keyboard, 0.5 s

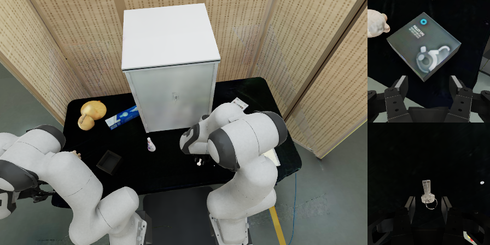R 63 1153 457, -10 97 -23, 90 -1 -43, 37. L -716 1112 299, 46 83 32, 57 0 -82, 56. Camera 1191, -2 85 52, 100 2 0

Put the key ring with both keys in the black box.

R> a2 f14 w1 i1 L> x1
